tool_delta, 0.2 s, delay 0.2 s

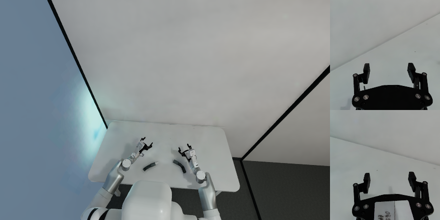R 182 1020 565, -34 8 94, 93 -9 35, 70. L -115 1022 617, 52 11 84, 82 22 -53, 70. Camera 1170, 2 72 69, 100 -3 0

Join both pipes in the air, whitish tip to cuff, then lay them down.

R480488469525476492500 L485531454479478501500
